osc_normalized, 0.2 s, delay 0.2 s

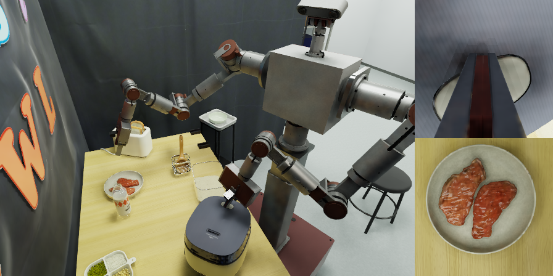R 587 -609 273, 36 -17 -92, -42 -91 0, 84. L 422 -25 220, 25 -23 -94, -2 -97 23, 0. Base. Camera 950 414 1010, -57 -60 -56, -72 69 0

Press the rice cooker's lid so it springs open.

[0.000, 0.000, 0.000, 0.000, 0.000, 0.000, -1.00, 0.000, -0.003, -0.005, 0.000, 0.000, 0.000, 1.00, 0.000, 0.000, 0.000]
